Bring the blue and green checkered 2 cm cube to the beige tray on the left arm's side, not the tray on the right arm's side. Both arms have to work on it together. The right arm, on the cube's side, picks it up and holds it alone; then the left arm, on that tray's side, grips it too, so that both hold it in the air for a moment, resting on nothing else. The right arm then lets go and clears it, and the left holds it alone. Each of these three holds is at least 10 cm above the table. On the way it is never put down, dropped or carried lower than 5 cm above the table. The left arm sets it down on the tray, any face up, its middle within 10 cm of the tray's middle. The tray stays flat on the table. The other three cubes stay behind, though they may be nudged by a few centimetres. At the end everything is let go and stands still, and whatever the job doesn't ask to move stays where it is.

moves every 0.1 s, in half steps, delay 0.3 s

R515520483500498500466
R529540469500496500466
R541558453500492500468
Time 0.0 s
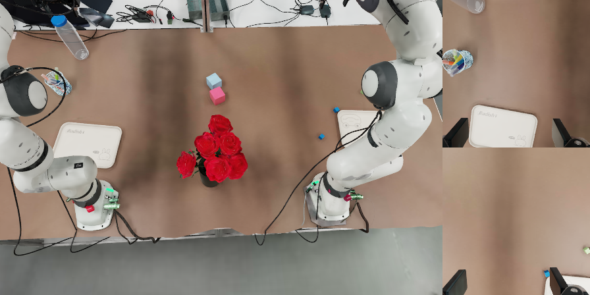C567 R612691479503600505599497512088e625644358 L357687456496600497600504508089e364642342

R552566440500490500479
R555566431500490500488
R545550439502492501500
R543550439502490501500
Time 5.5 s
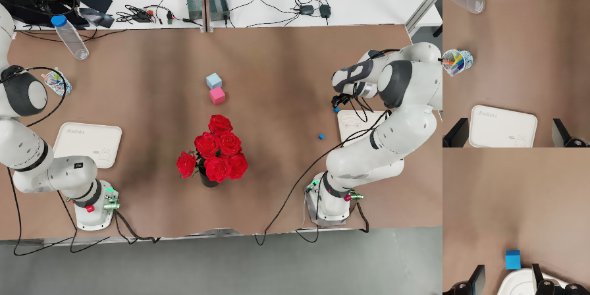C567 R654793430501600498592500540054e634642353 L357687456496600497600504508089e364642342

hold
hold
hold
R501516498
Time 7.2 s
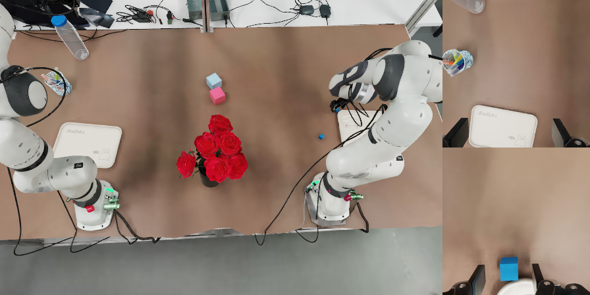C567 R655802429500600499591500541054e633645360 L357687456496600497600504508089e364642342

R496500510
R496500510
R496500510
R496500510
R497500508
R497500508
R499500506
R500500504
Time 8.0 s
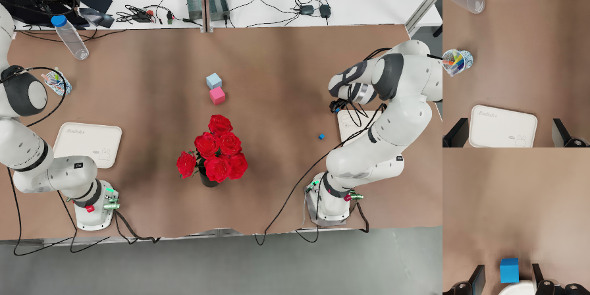C567 R655802429500600500591500541054e633645361 L357687456496600497600504508089e364642342

hold
hold
hold
hold
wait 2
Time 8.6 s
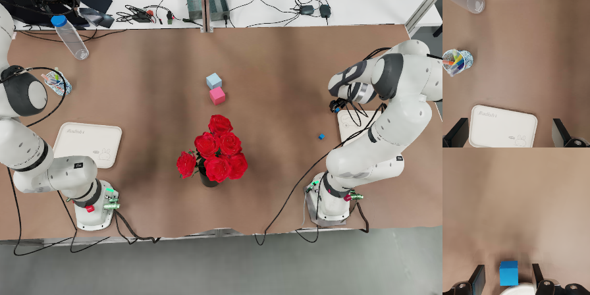C567 R655802430500600500591500541054e633645362 L357687456496600497600504508089e364642342

hold
R499500497499500502460
R498500499499500502460
R499500497499500502460
R501498498500500500460
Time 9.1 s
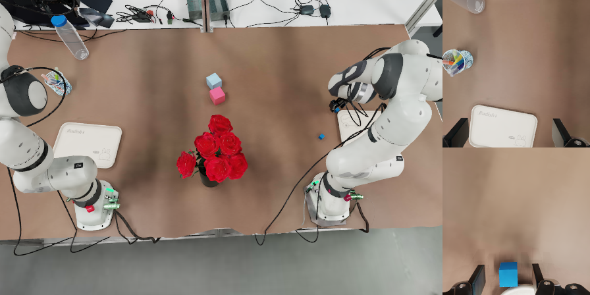C567 R655802430500600500591500541053e633645362 L357687456496600497600504508089e364642342

R501498498500500500467
R499498497500500500477
R499498497500500500481
R499498497500500500481
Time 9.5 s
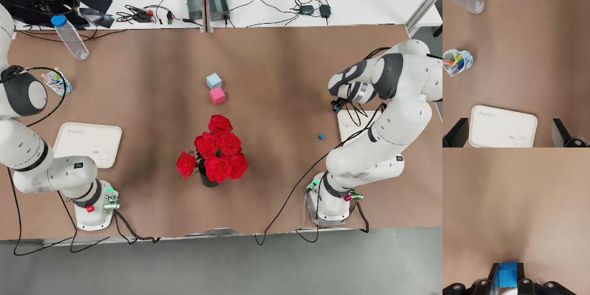C567 R655802430500600500591500541020e634645362 L357687456496600497600504508089e364642342

R499498497500500500481
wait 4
R497470498499500502490
R494442499
R483414501497500508490
R476394504497502512490
R469386504498504515490
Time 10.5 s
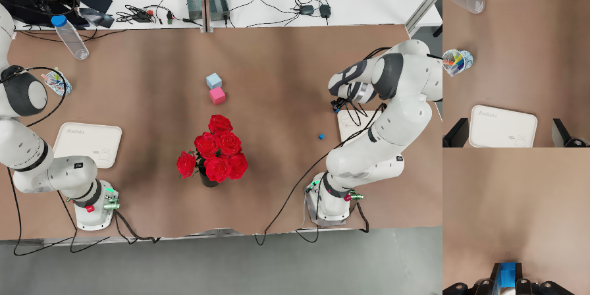C567 R655802430500600500591501541018e634645361 L357687456496600497600504508089e364642342

R476412501498504511490
R464420501498506515490
R454426502496506518490
R443422504493506522490
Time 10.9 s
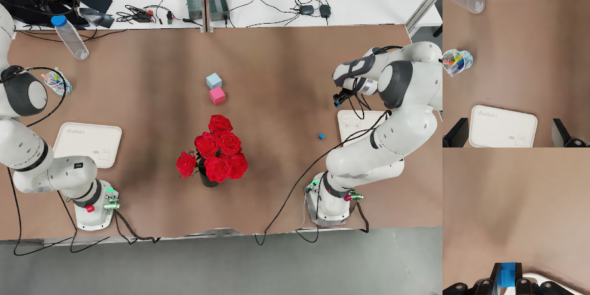C567 R651789432494600498591506541018e634641351 L357687456496600497600504508089e364642342

R453436508497504517490
R443438512496502518490
R434440511494504520490
R422438512494504525490
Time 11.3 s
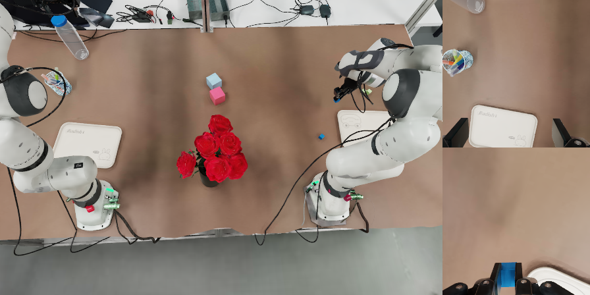C567 R646779432486599496591515538018e634639343 L357687456496600497600504508089e364642342

R439450511496502518490
R436450512496502518490 L513510499501500494466
R429452512494502520490 L528518496501500487466
R418448515495504523490 L541528495502500482468
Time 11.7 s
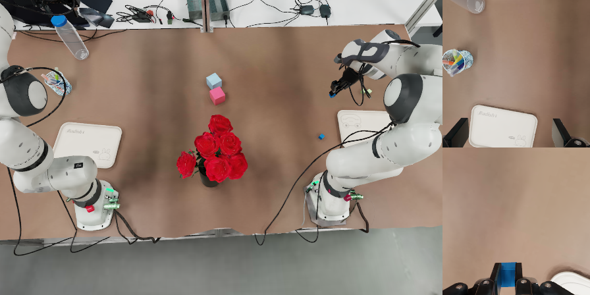C567 R637771433475597494590525535018e633639340 L357687456496600497600504508089e364642342

R433458513497502517490 L534522495502500485478
R432460511496502518490 L541528490504500479487
R426460513494504520490 L553532486505498473500
R416456514493506522490 L566540482506498468500
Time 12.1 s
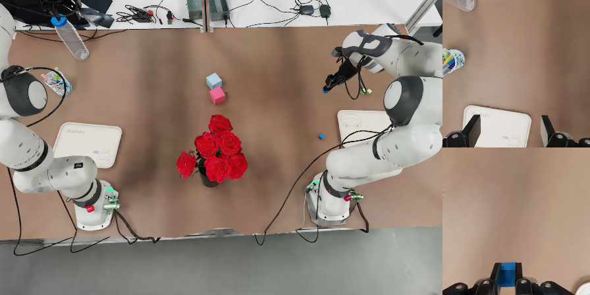C567 R627764435465594493587535534018e633638339 L361689456501600496600499508063e364642342

R433464513494504517490 L549532481506500475500
R430468513492504516490 L552534481506500475500
R423468513491506518490 L558534479507502474500
R412468516491506522490 L568538479507502469500
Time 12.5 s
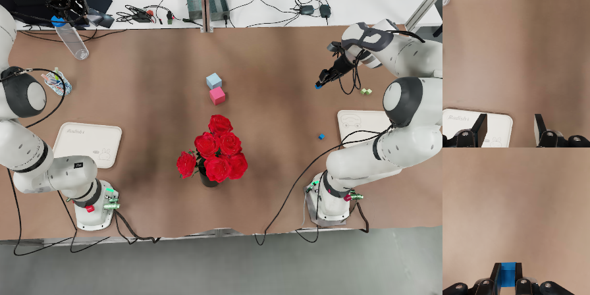C567 R616758437456589492584545532018e632638339 L369695456514599497599487509054e364642341

R431478516492506516490 L550530480507502474500
R428480517490506515490 L552532481507500474500
R423482518489506517490 L557532481508500472500
R412478520487506520490 L566536482508500468500
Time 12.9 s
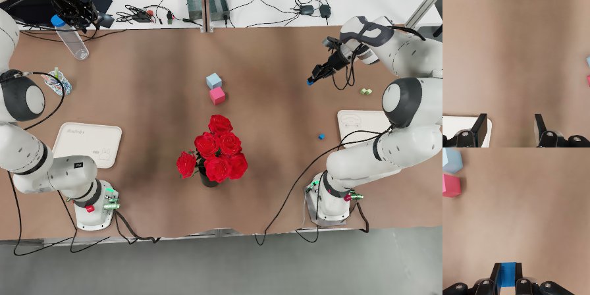C567 R603752438445583491578555530018e631638339 L379701455528596498596472509054e364641337

R430486518489506514490 L551528482506500475500
R429488519489506514490 L553528483507500474500
R423486518489506517490 L560528483508500472500
R410482519489506521490 L572532483510500469500
